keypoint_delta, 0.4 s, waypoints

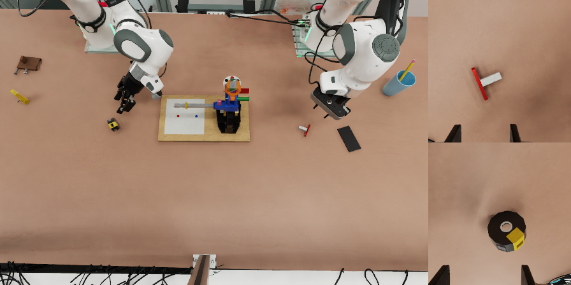R -387 838 443, -66 66 -36, 32 -18 -93, 70. L 416 803 401, -1 100 0, -65 -1 76, 50. Camera 936, 0 95 32, 100 0 0

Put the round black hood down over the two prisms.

R501520478486487500509507497 L501500500501500497495501504
